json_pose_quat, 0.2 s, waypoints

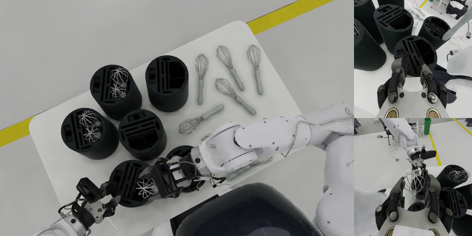R 251 106 413, 0 94 -33, 100 -3 -7, 50. L 290 203 239, 31 -83 -46, -87 -44 23, 21. Camera 225 34 1227, 19 -9 -98, -42 -91 0
{"right": {"position": [0.251, 0.106, 0.413], "rotation": [0.424, -0.600, -0.554, -0.392], "gripper": 0.050}, "left": {"position": [0.290, 0.203, 0.239], "rotation": [0.350, 0.758, -0.395, 0.384], "gripper": 0.021}}

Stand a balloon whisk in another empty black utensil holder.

{"right": {"position": [0.247, 0.125, 0.414], "rotation": [0.428, -0.579, -0.557, -0.415], "gripper": 0.008}, "left": {"position": [0.289, 0.204, 0.235], "rotation": [0.349, 0.760, -0.395, 0.379]}}
